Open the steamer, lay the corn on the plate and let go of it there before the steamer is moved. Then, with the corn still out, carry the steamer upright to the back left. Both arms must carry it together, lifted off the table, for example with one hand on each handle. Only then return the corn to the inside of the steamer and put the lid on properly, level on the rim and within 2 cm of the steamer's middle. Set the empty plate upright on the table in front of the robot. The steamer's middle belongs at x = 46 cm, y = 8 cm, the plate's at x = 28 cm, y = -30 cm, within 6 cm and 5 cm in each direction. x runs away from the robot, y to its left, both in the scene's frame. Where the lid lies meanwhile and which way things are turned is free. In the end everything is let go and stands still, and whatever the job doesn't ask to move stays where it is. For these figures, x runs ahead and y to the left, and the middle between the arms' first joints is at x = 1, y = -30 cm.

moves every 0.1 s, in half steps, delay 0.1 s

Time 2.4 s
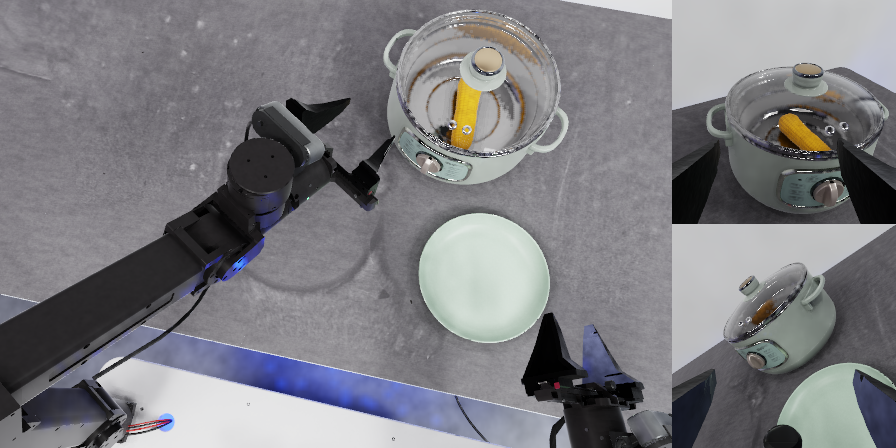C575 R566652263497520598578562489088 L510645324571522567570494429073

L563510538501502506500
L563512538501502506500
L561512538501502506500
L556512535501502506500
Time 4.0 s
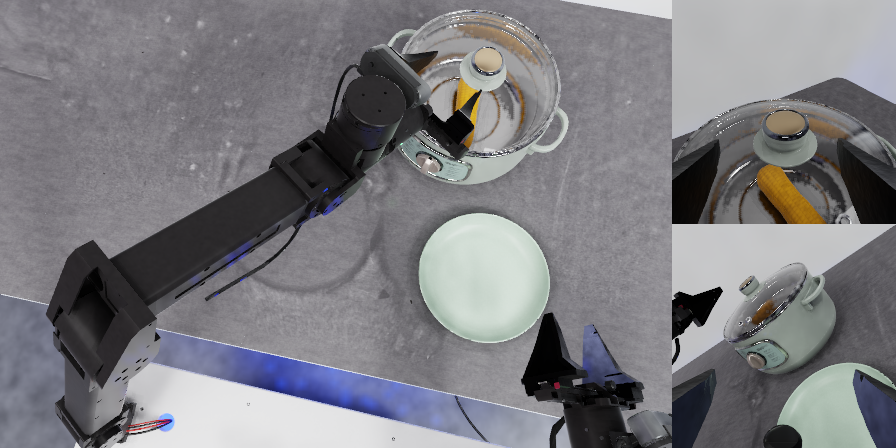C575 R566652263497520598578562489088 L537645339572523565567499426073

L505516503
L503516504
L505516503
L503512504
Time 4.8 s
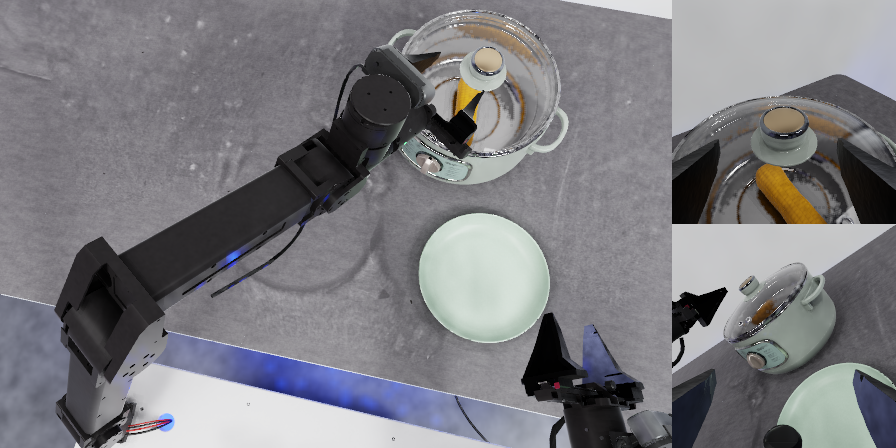C575 R566652263497520598578562489088 L538647340572524565567499426073

hold
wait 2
L514518509
L530534518
L540538526
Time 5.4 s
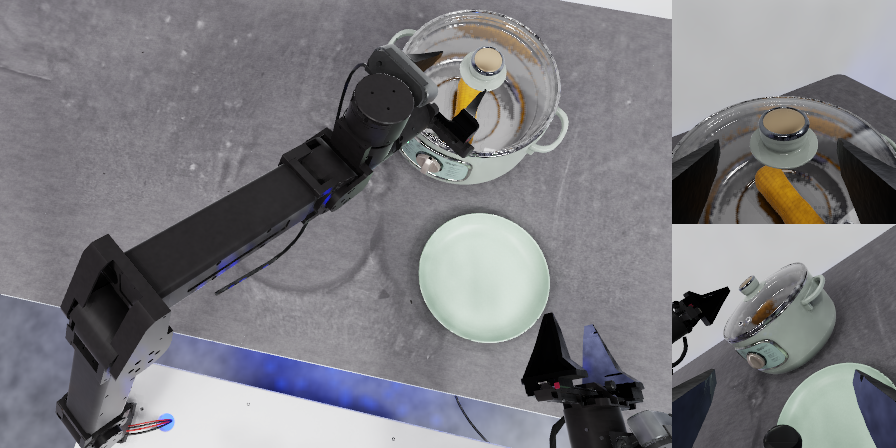C575 R566652263497520598578562489088 L540649341572524565567499426073

L538526527
L525510521
L520508518
L520508518
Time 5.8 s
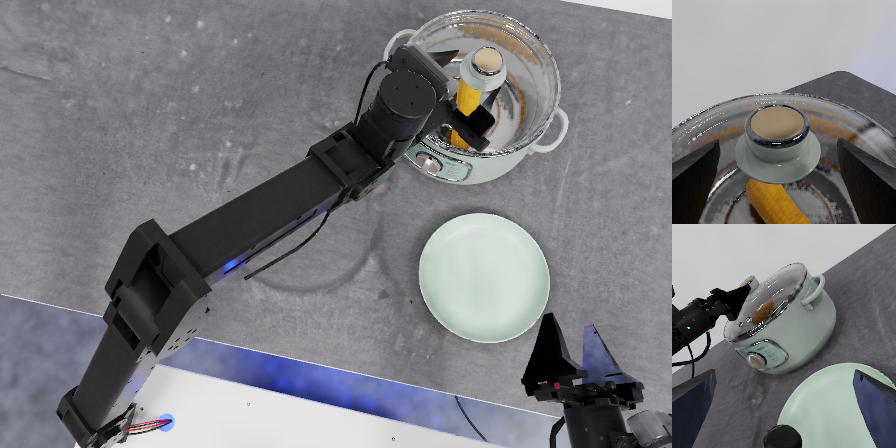C575 R566652263497520598578562489088 L546653346572524565567500426073

L518510517
L513510514
L513508512
L510506510
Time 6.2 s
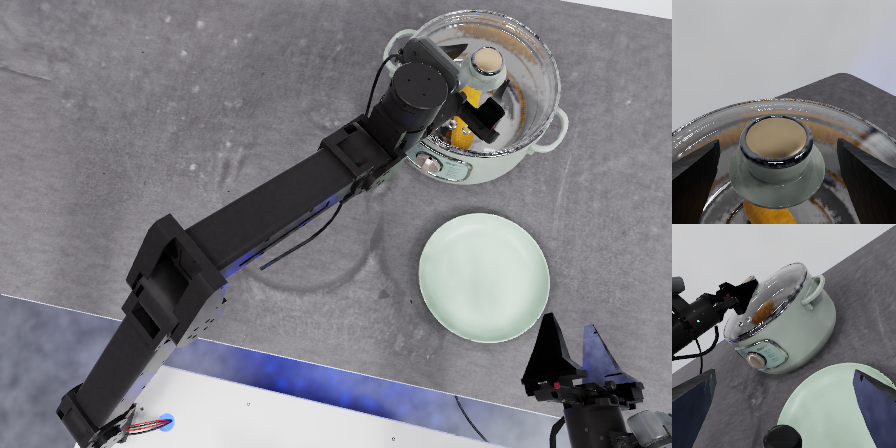C575 R566652263497520598578562489088 L550655349572523565567500426073

L510508510
L510508510
L508508509
L503506505
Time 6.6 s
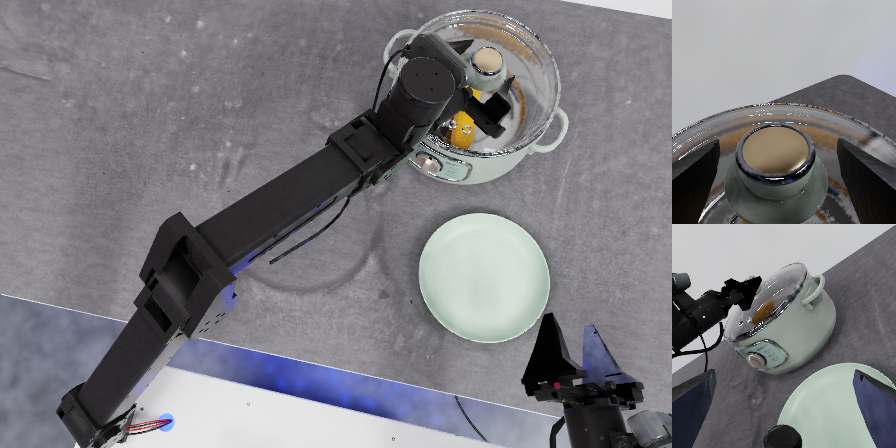C575 R566652263497520598578562489088 L552655351572523565567500426073

L500504502
hold
hold
L500502500500500500460
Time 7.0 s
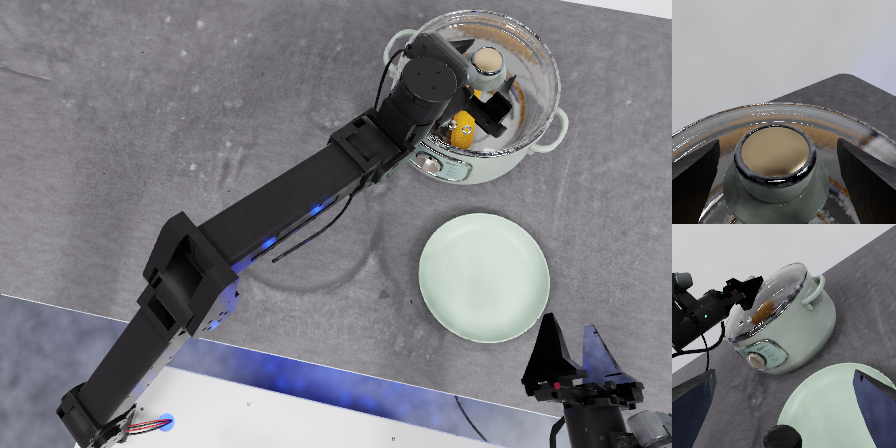C575 R566652263497520598578562489088 L552656351572524565567500426073

L500502500500500500460
L500502500500500500460
L500502500500502500460
L500502500500502500460
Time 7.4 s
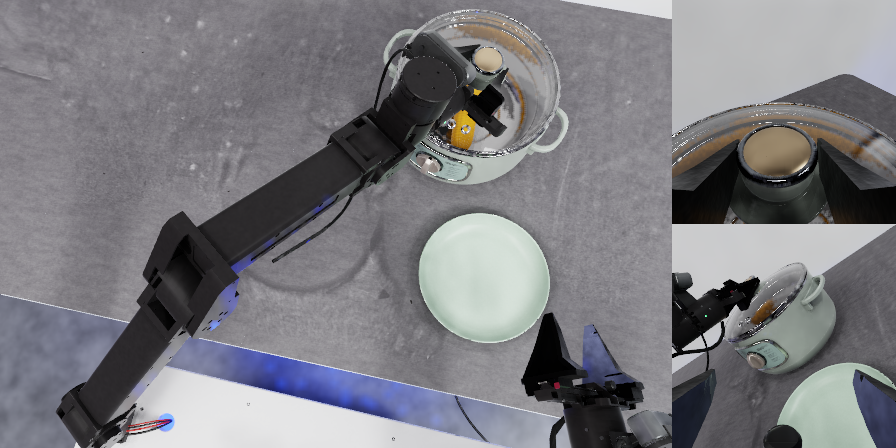C575 R566652263497520598578562489088 L552656351571524566568500427048

L502502500500502500460
L504486501
L507470505
L507456505
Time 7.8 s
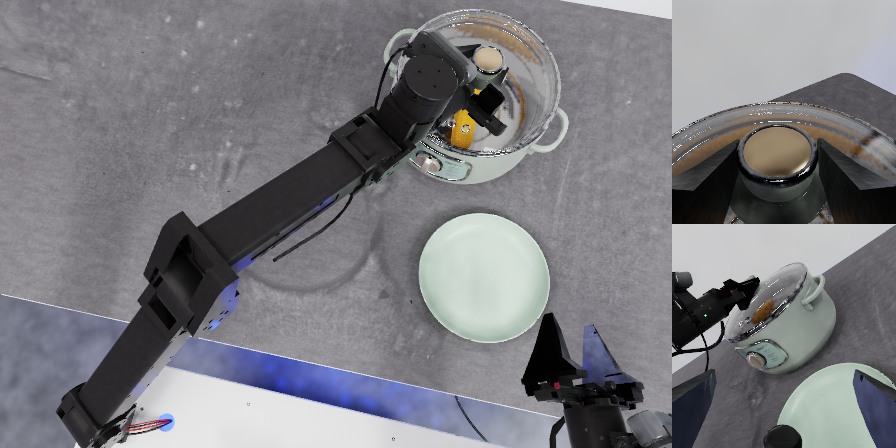C575 R566652263497520598578562489088 L552655351571525565568499426047

L507442505
L504436501507500494490
L500432500509500494490
L500436500509498492490
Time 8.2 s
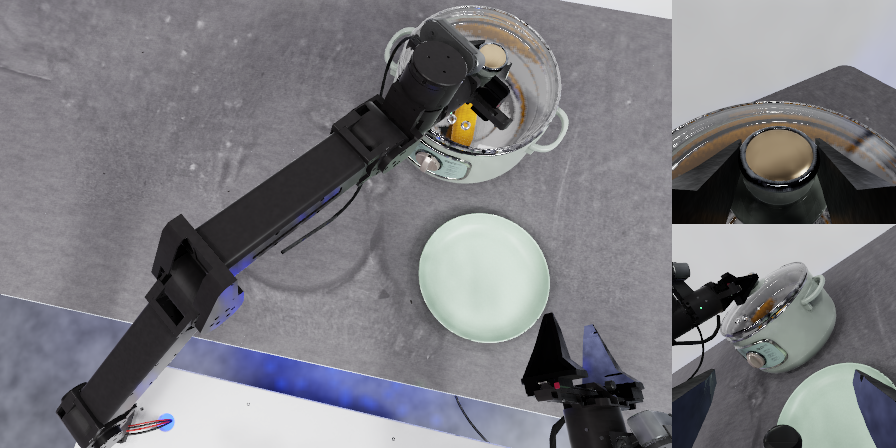C575 R566652263497520598578562489088 L553654352571530564567500426045

L502440502510498490490
L502444502510500488490
L502444502512500487490
L503444504512498487490
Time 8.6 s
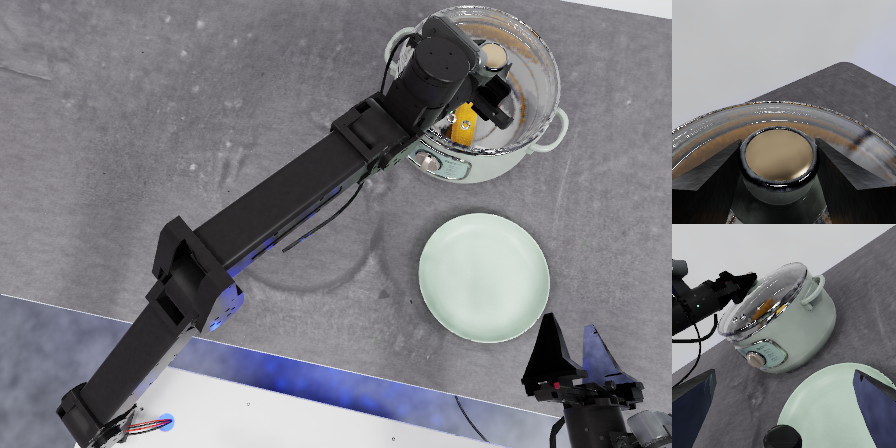C575 R566652263497520598578562489088 L553653351570532563567500426045

L503440504512498487490
L502446502510500488490
L500458502508500490490
L500474500505500495490
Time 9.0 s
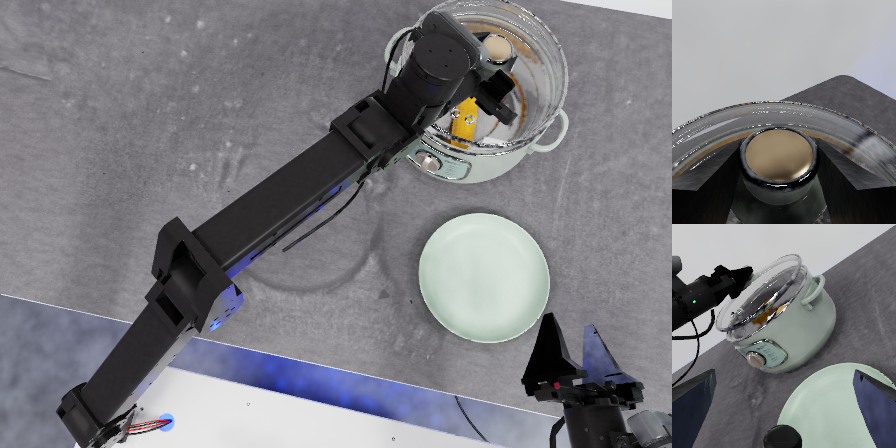C575 R566652263497520598578562489088 L553648352572527565567500426045

L500490500
hold
hold
R494500528489496494472 L488500509
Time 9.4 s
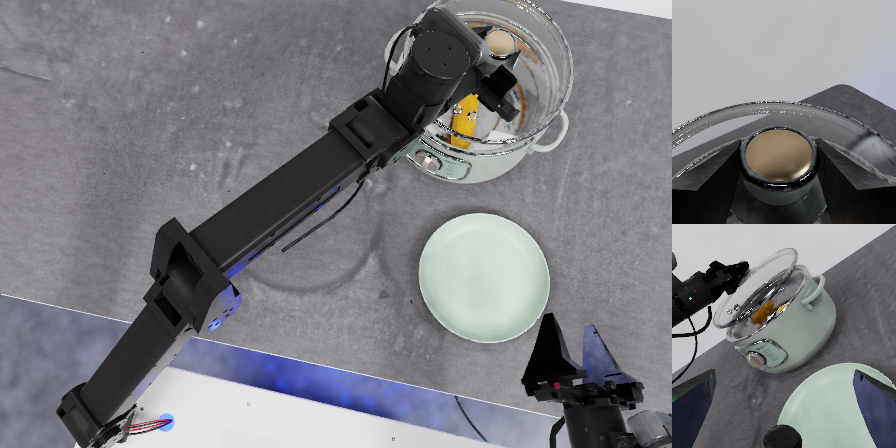C575 R566652263497520598578562489088 L553646352572525565567500426045

R485498556480492490472 L475500516
R482494571476490485484 L453498530
R485490573476492485500 L439496541
R485494575476492483500 L432496547502498500490
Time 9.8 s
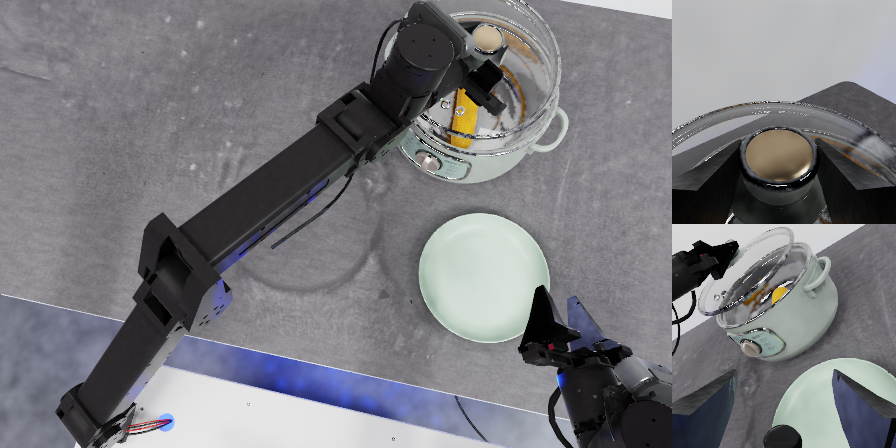C575 R562652273493534594582555486060 L548647355572525565567500426045

R487498572476494483500 L434496545
R486504570474494481500 L438498537
R486506570472494481500 L442498535
R488508570472494481500 L442498535
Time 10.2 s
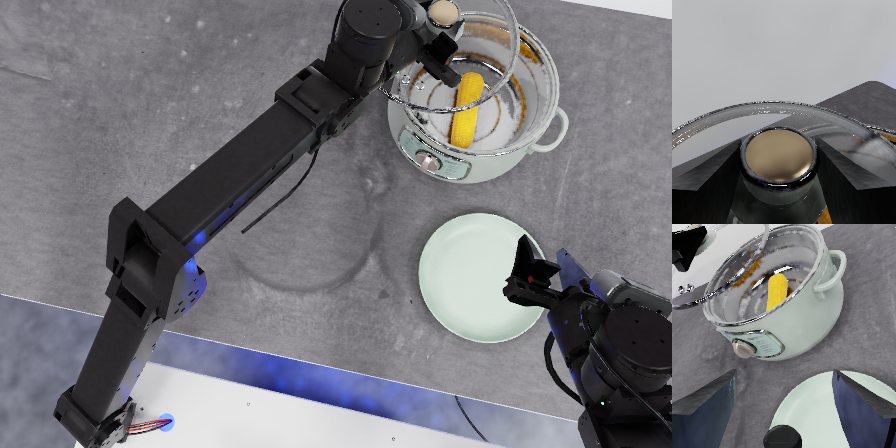C575 R559650287493550586588544482060 L534646364570525567569500428045

R488510568474494481500 L440498535500502498490
R488512568474494481500 L438500536
R488512568474494483500 L438500536
R488514568474494483500 L438502536
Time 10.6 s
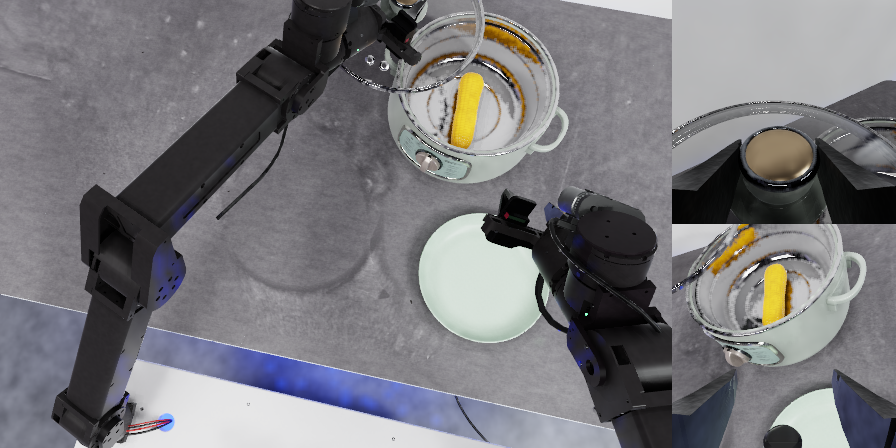C575 R556651301495564577593531481060 L522646372570525567569499428045

R488516568474492483500 L440504535
R487522566474492483500 L440508533
R487524564474494483500 L440510533
R486530562476494483500 L441518533500502500490
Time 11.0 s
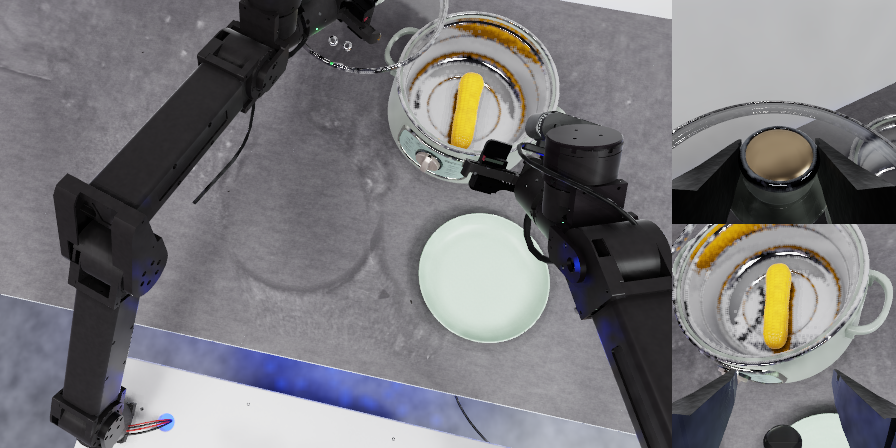C575 R553652316498574567597519482060 L509646379570524567569499428045

R488534562476494483500 L442526535
R490538561478494484500 L446540534
R490544559479494486500 L447552532
R489550555479494486500 L452562526
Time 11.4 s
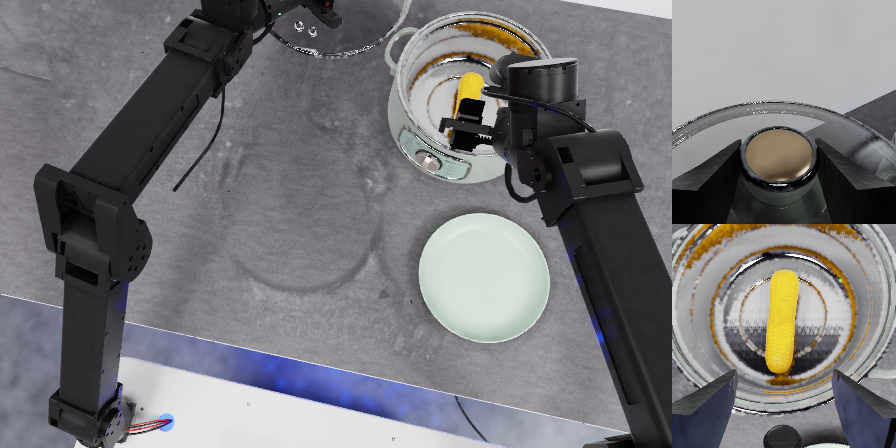C575 R550656329502582557599508485060 L497648386569523568570499429045

R491554553479496488500 L457568521
R498542527486498491500 L466578515
R503528504491500496500 L471582510
R504510497 L477582507
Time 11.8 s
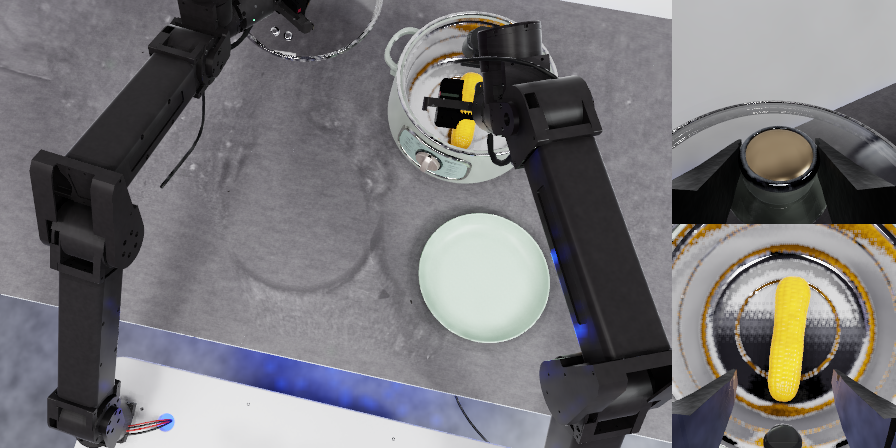C575 R548663337506587550599501488060 L488660391569524568570499429045

R502508500 L479582506498504500490
R502508500 L481584506
R502510500 L482580504
R502510502 L489560498
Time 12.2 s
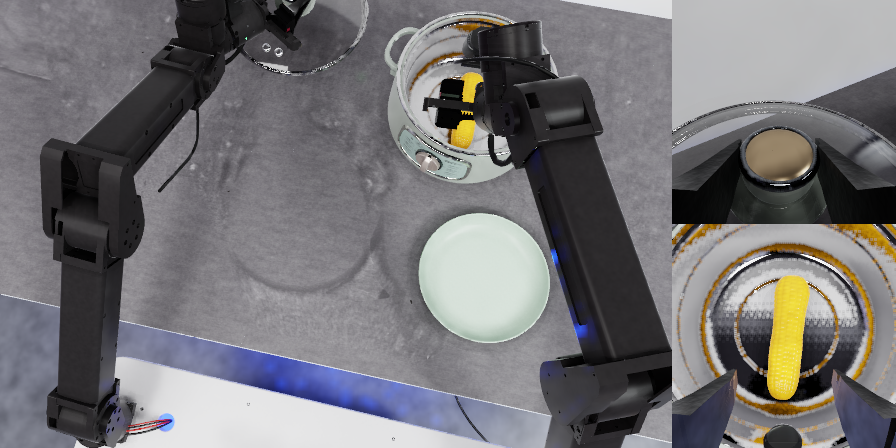C575 R548663337506587550599501488060 L484672392569524568571499429045

R502508500 L493550497
R500504500 L497544496
L497548496
L495550497
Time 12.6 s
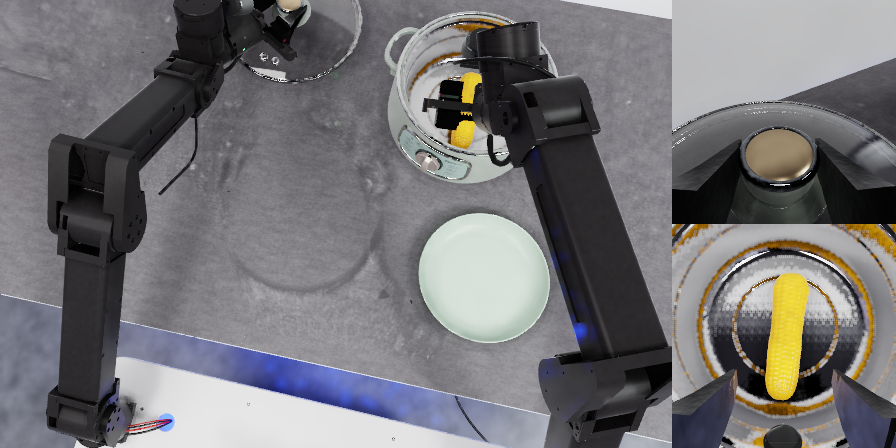C575 R548664337506587549599500487060 L482678393569523568570500429045

L495544497
L497536495
L501532494
L503534493
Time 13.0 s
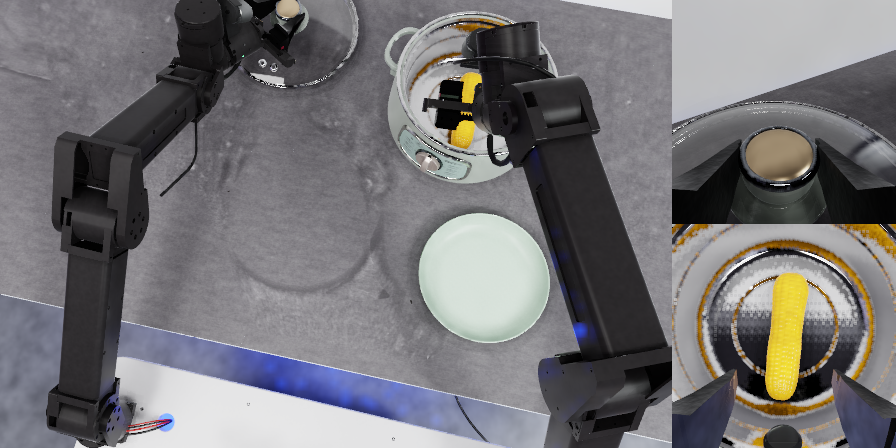C575 R548664337506587549599500487060 L481683393569523568571500429045

L501536494
L501536494
L501530494
L501524494
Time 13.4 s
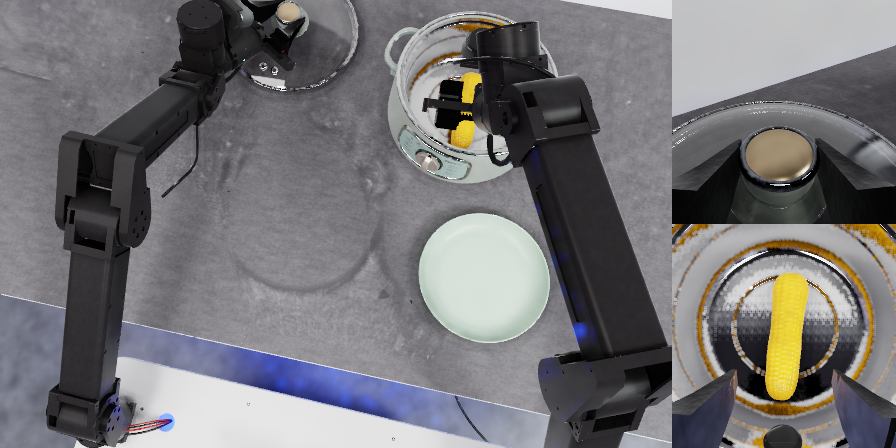C575 R548664337506587549599500487060 L481686393569523568570499429045

L501520494
L501520494
L501518494
L501512496
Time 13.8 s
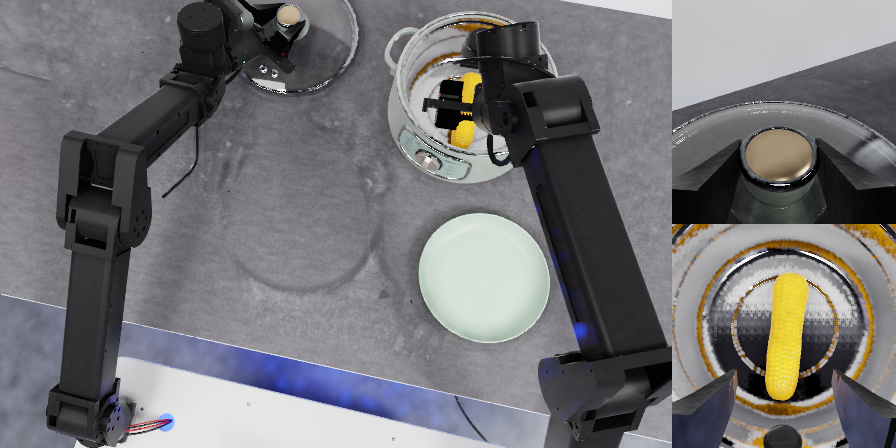C575 R548664337506587549599500487060 L481687393570524567570499428045

L500508498
L500508498
L500508498
L500508498
L500506498
L500506498
L500506498
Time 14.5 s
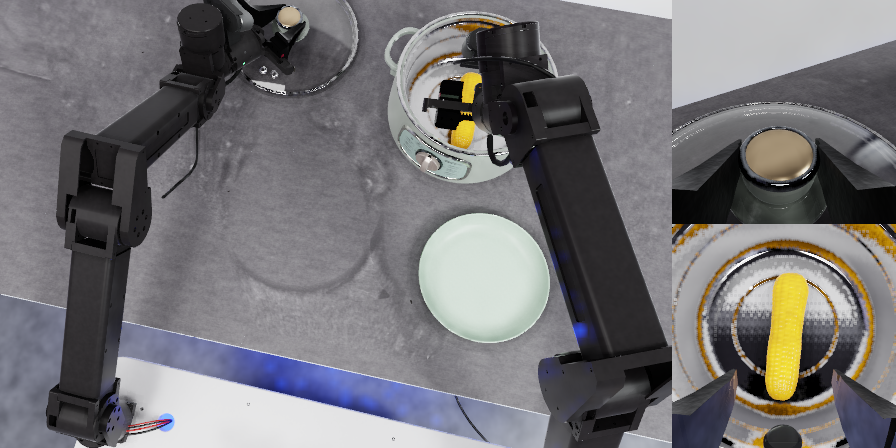C575 R548664337506587549599500487060 L481687393570523567569499428045

L500506500
L500506500
L500506498
L500504500
L500504500
L500504500
L500504500
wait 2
R503520516500506500500
R504540530500514500500
R505556536500514498500
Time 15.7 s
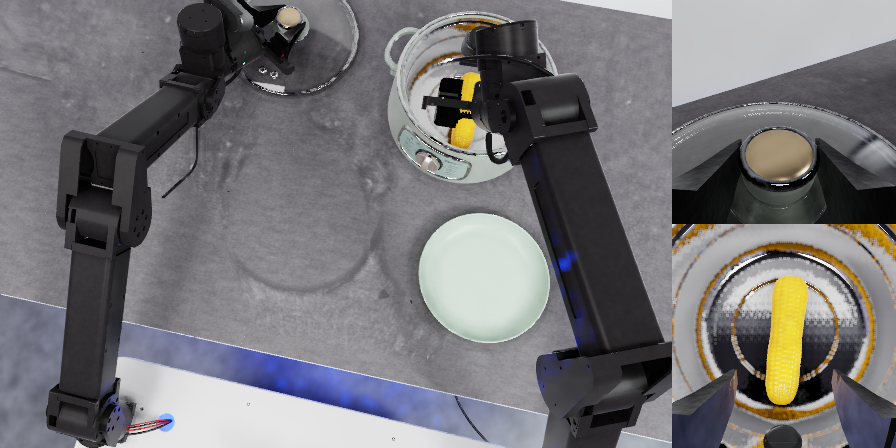C575 R548666339507587549599500485060 L481687393570524567569498428045

R508556537500512500500
R506548538502508502500
R507544533
R507532523
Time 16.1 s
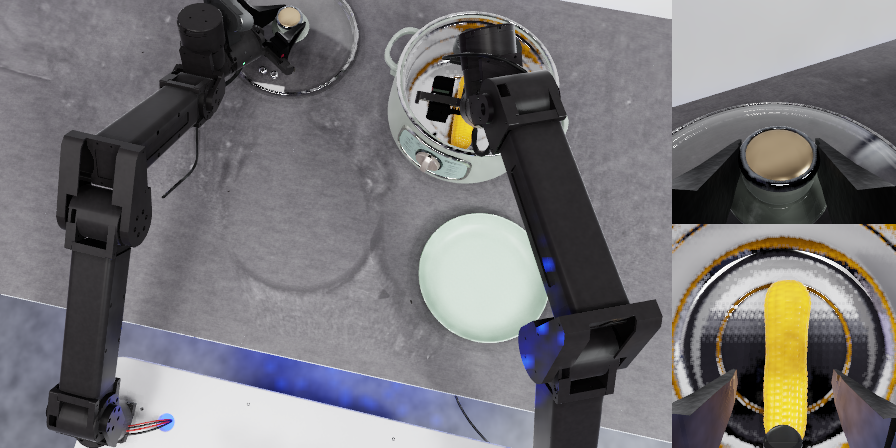C575 R549677345511588547598499479060 L481687393570524567569498428045

R506524521
R504520520
R504522518
R505520513
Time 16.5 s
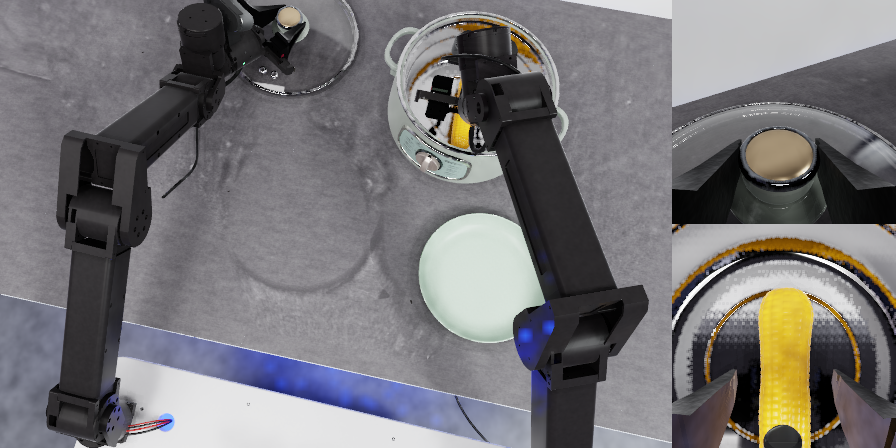C575 R550683349511588547597500478060 L481687393570524567569498428045

R503516514
R502508510
R502508508
R502510510
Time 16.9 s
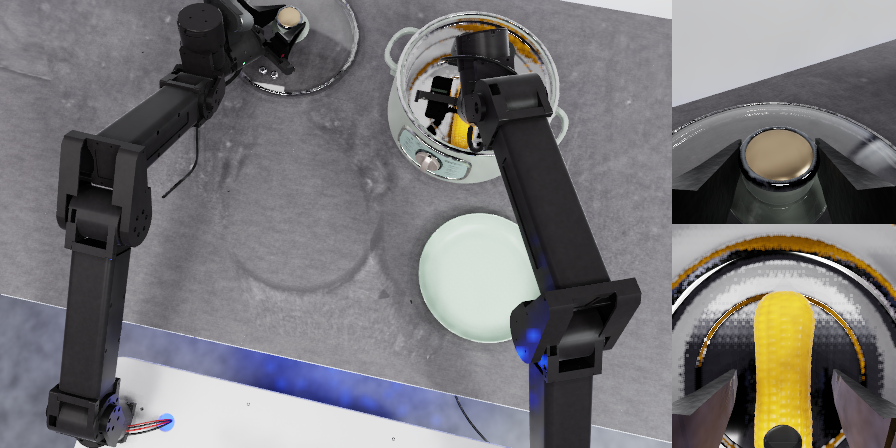C575 R550685350511587547597500478060 L481687393570524567569498428045

R502514512
R502514510
R501508506
R501502504
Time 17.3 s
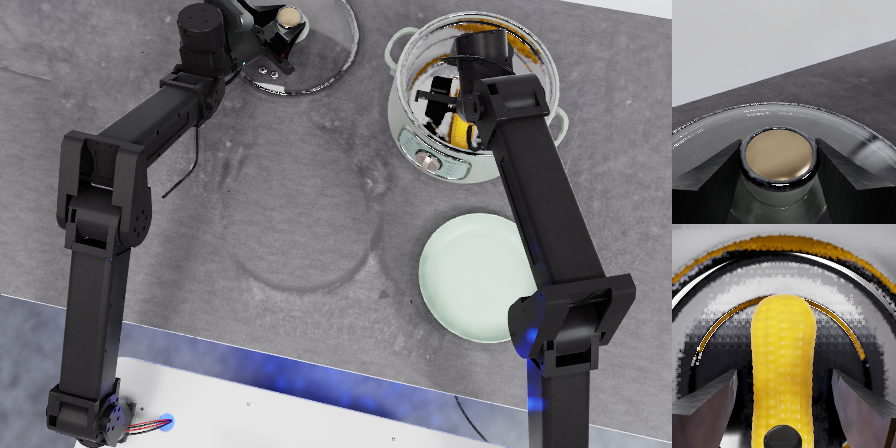C575 R551687351511587547597499477060 L481687393570524567569498428045

hold
hold
hold
R498500502500498500460 L500500500500498500524
R498500502500498500460 L500500500500498500524
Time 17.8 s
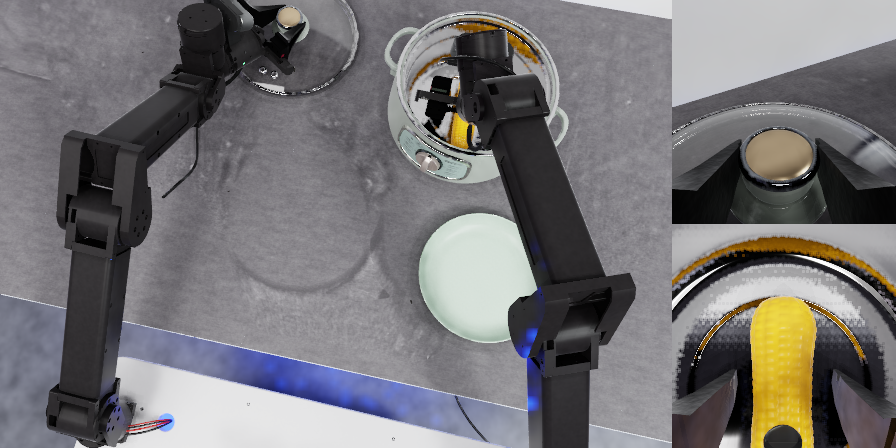C575 R551688351511587548597500478053 L481687393570524567569499428047

R500502500500500500460 L500500498500498500520
R500502498500500500466
R500502498500500500467
R500502498500500500467 L500494500
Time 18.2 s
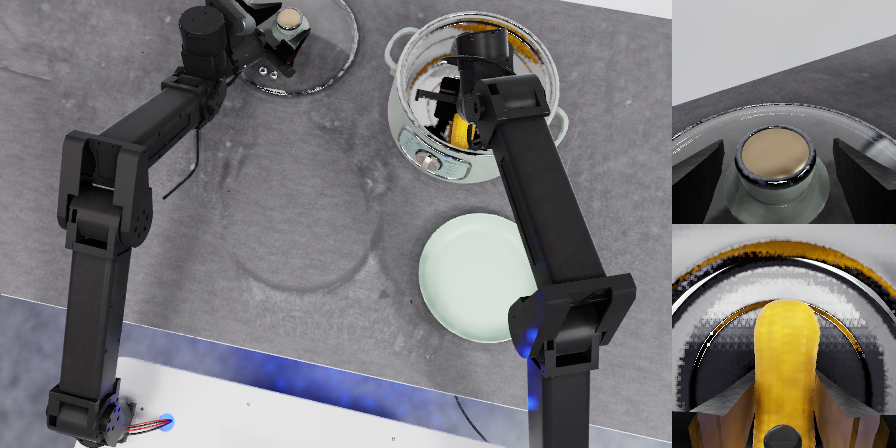C575 R551687352511587548598500478033 L481688392570524568569501428068

L500494500
R500480498 L486480482497496495500
R500460498 L470464463494494491500
R503434495508502500490 L476452464490490484500
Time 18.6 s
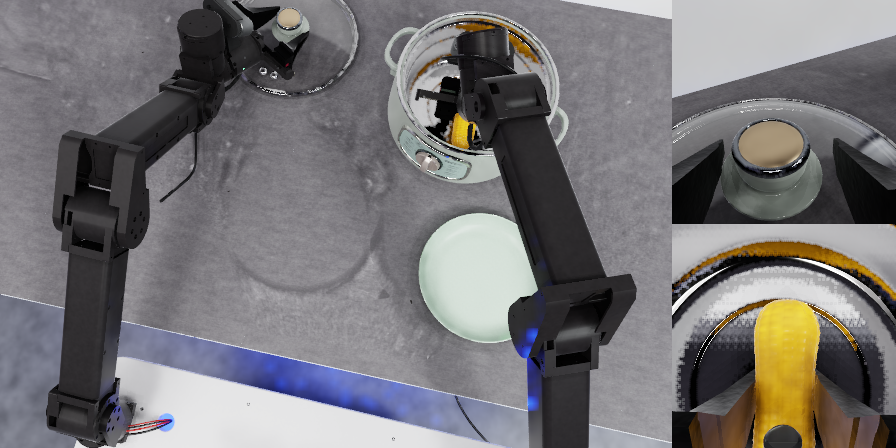C575 R551686352511587548598500478033 L480688390569525568571497429068

R508426488516504501490 L489456470487490478500
R509430494519504502490 L501472475485492479500
R512422499527506502490 L509480476483492477500
R517422492529508502490 L510478478482490475500
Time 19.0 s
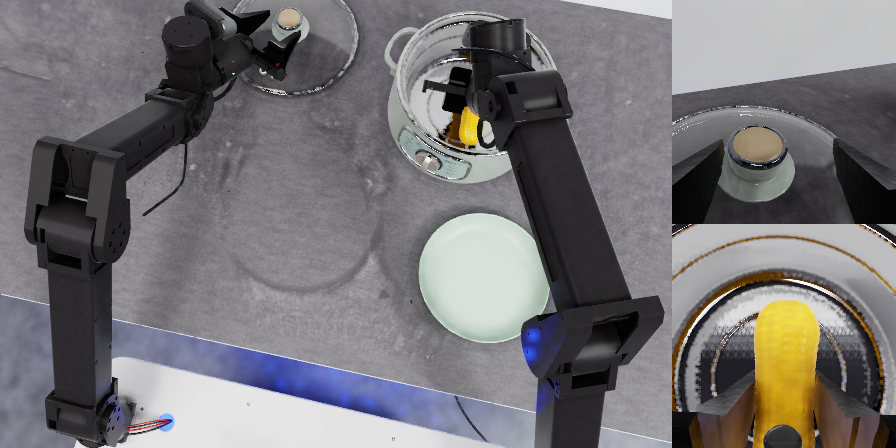C575 R551674349510584554597502477033 L477681384568523570573482434068

R515428493527508502490 L512478481485492479500
R514422491529510502490 L515478483485494477500
R516424480527512502490 L516480480482492473500
R516432480523512503490 L515482483485494477500
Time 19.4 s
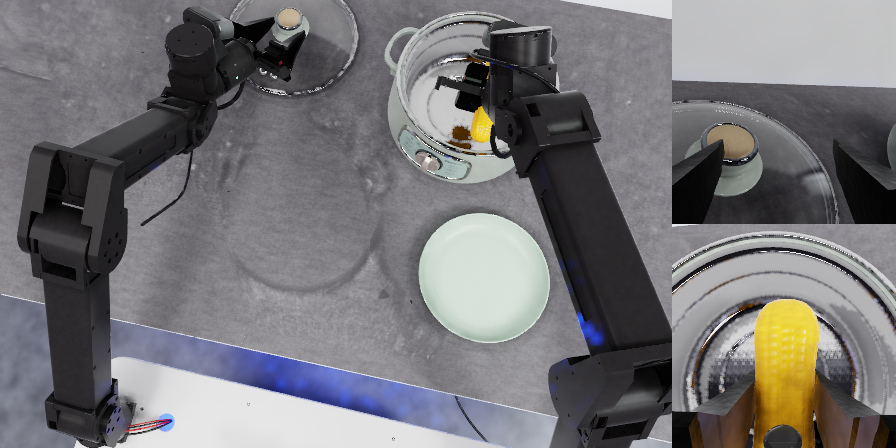C575 R554661344512575565596508473033 L480677379568520571572462442068

R516438468517516505490 L521482481484494473500
R518450451511520504490 L526482478479492470500
R517468437501526504490 L535484474476494464500
R514482432493528506490 L539482473476494464500
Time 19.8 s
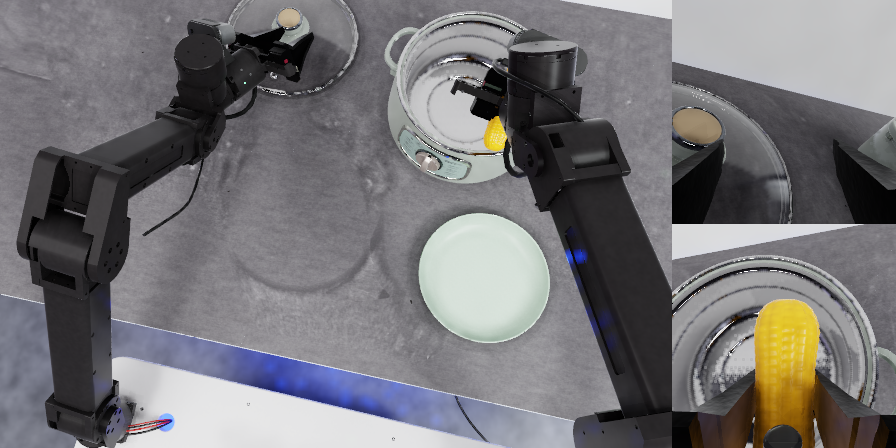C575 R557653337516571568593512465033 L484675376568518571567446450068

R511504426485528505490 L538486476476496462500
R511516424480528504490 L538488478476496462500
R511522424480528502490 L541490479476496462500
R509524425480528502490 L543492479474496465500
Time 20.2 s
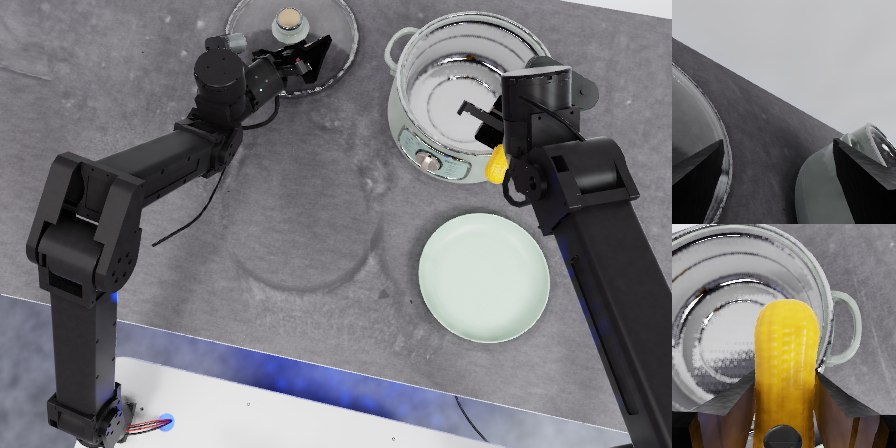C575 R558655324524579557586510450033 L492673371570513570553425461068

R509528429482528500490 L543496479474498465500
R508530431485526499490 L543500479474498465500
R506536433489524498490 L541502481474498465500
R505538438494524499490 L541506481472500465500
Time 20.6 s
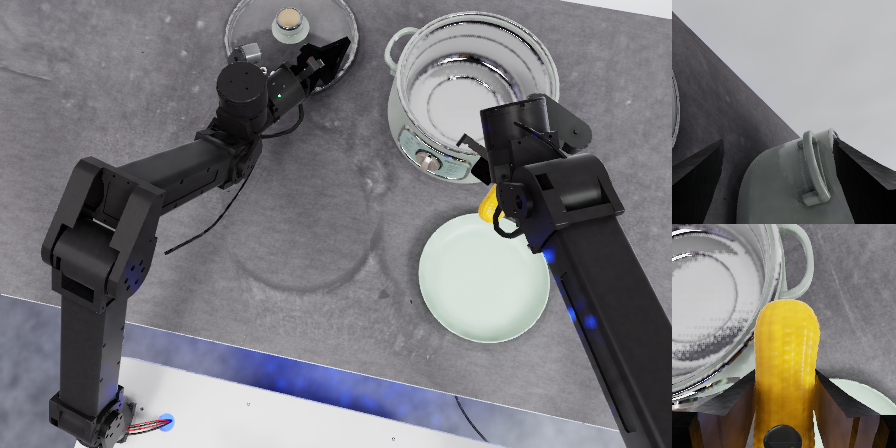C575 R559663309531586540576502436033 L502672366572508569532408477068

R505542446500524498490 L539506482472500465500
R504544452502522498490 L537504484472500465500
R504546458504522497490 L540502485474500465500
R502548461506522499490 L540502485474500463500
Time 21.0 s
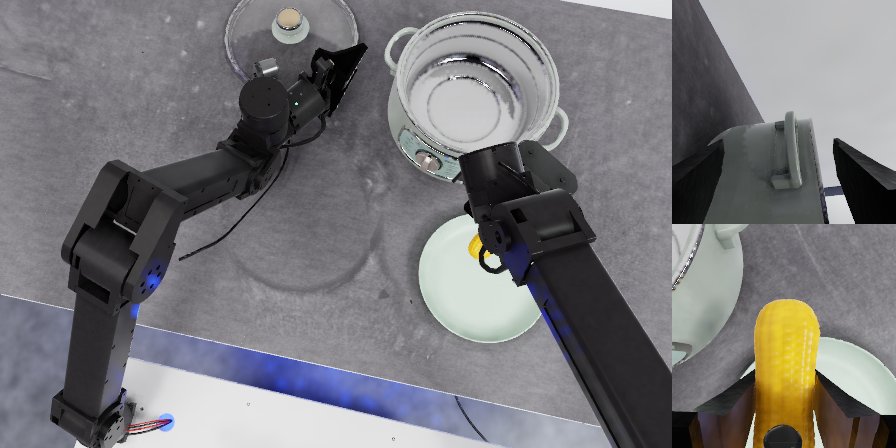C575 R559673299535588533569499427033 L508672363573504568514401492068

R502550463505524497490 L525502491483500477500
R503550465505524497490 L507502496492500489500
R503552467505524497490 L496500503
R504548469504522497490 L496502503
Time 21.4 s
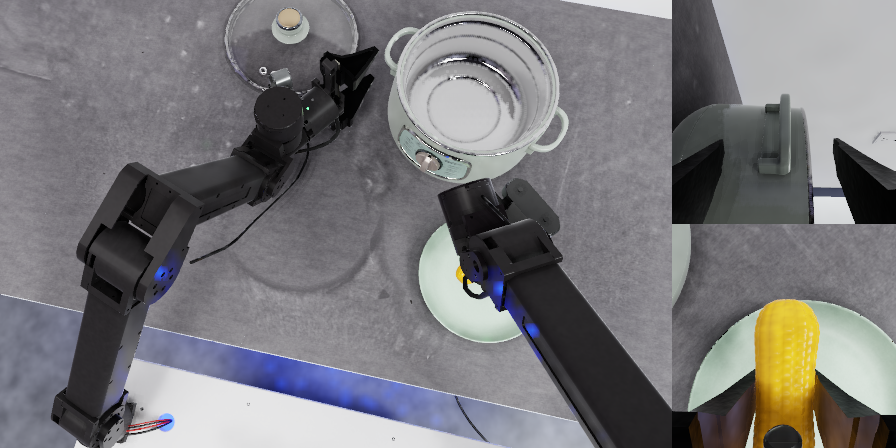C575 R558684291539588527559499419033 L513672361574501568500400502068

R504530481505516497490 L496502503
R506522489505512497490 L498502502
R506522491505510497490
R503524487503510495490
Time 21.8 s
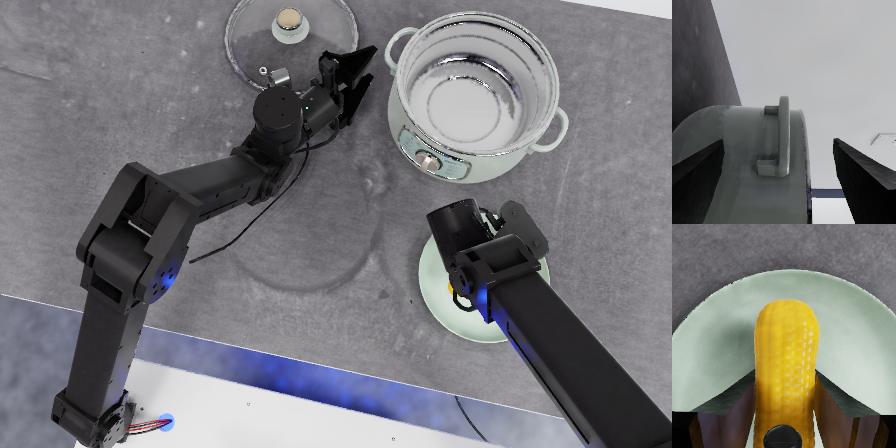C575 R558692287541588524551499414033 L512672361573501568500400502068

R504518489503508495490
R505510493503506495490
R507508496504506497490
R506508499504504497490
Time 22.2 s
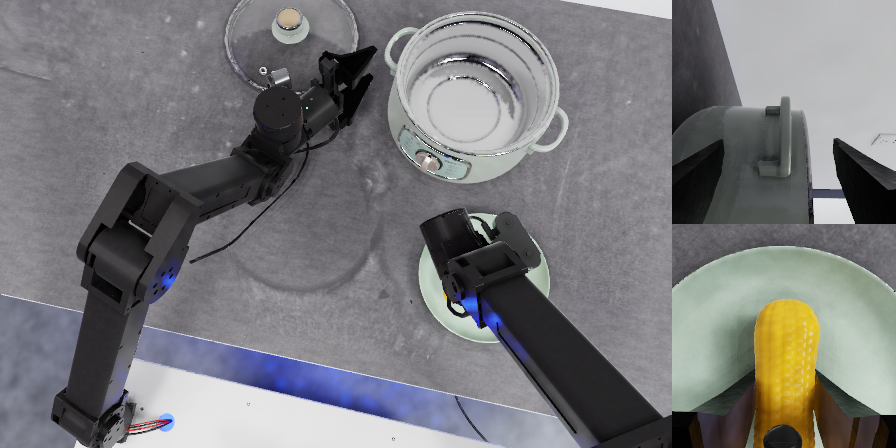C575 R558697285542588522548498412033 L512672361573501568500400502068

R506508499
R506508501
R506508499
R504506499
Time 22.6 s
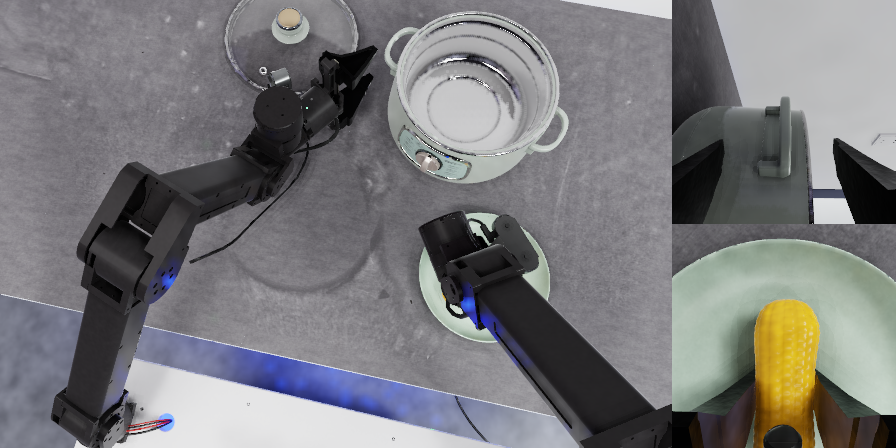C575 R558699285543587523547500412033 L512672361573501568500400502068

R502504498
R501502496
R502502498
R501502496
R501504496
R501502496
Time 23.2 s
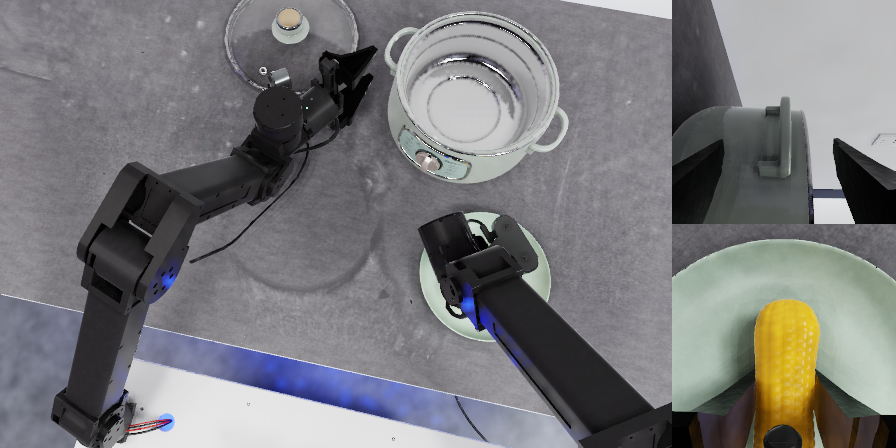C575 R558699285544587523547500412033 L512672361573501568500400502068

R502502498
R502502498
R502502498500502500521 L500500500500500500486
R501502496500502500521 L500500500500500500486
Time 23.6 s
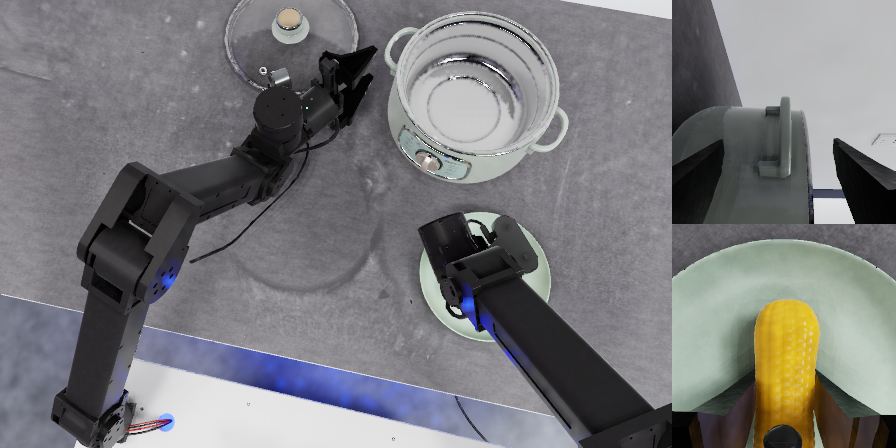C575 R558699285544587523547500412034 L512672361573501568500400502065

R501502496500502500518 L500500500500500500492
hold
hold
hold
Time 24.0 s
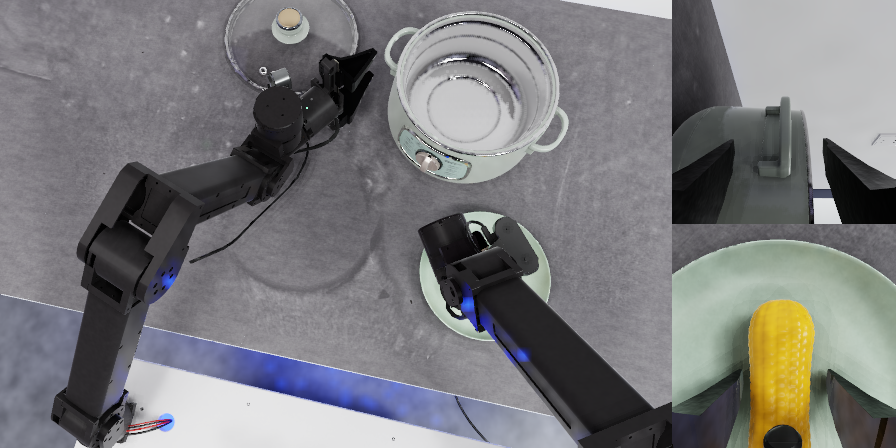C575 R559699285545586523546500411053 L512672361573501568500400502055

hold
R501472504503502505500
R504442507506504509500
R508440507507504505500
R513452514514508509500
R517464515520512518500
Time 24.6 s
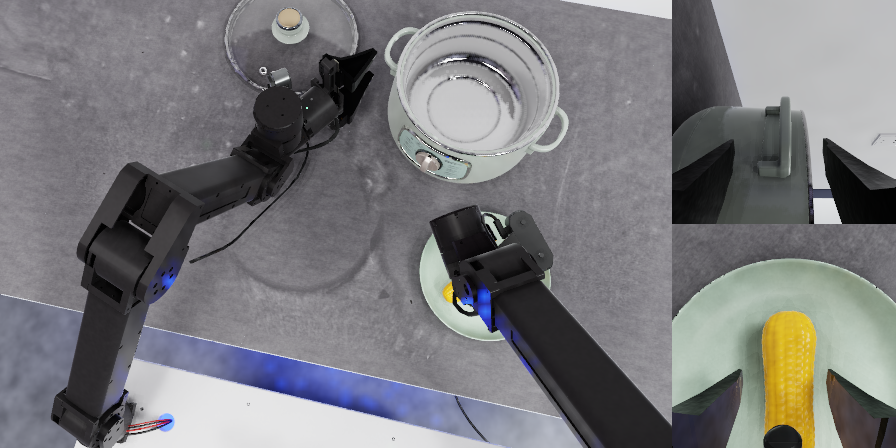C575 R558692286539589525544506410053 L512672361573501568500400502055

R521464524527516523500
R516466529532516524500
R514470530532514524500
R517470531534512524500
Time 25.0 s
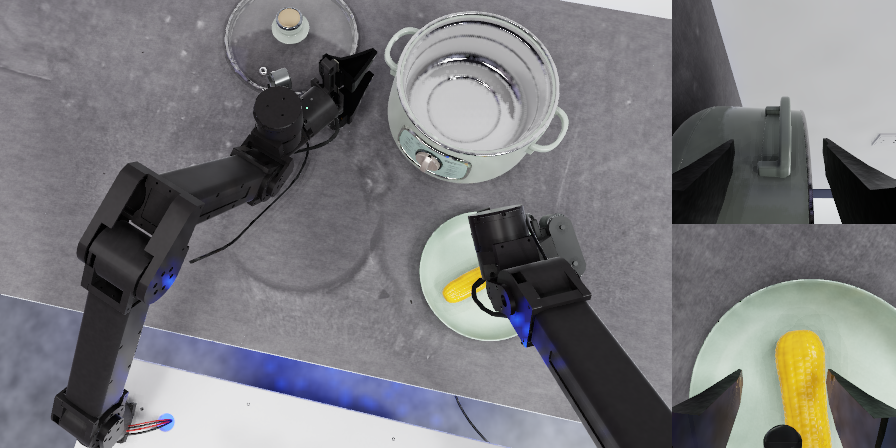C575 R561687288527590535533526409053 L512672361573501568500400502055

R520470535536512523500
R518470535537510523500
R518468537539510522500
R520466539539508520500
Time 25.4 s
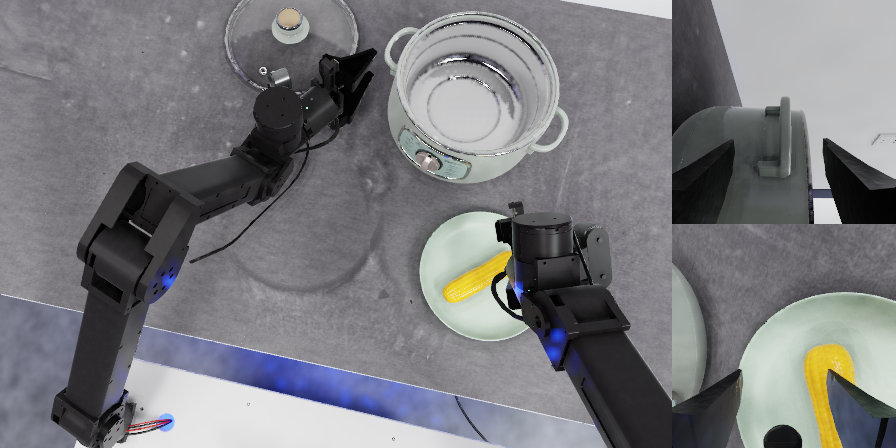C575 R564684293515585551521548415053 L512672361573501568500400502055

R521466541541508520500
R523466540543506518500
R523464542544504517500
R524462546544504515500
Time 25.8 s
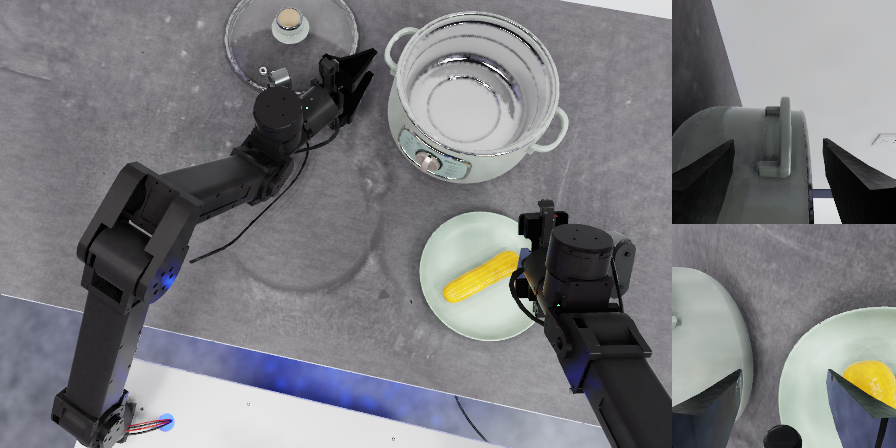C575 R567681298505573568509568427053 L512672361573501568500400502055

R527462550546502515500
R530462553548502512500
R536464556549500510500
R537462558547500509500
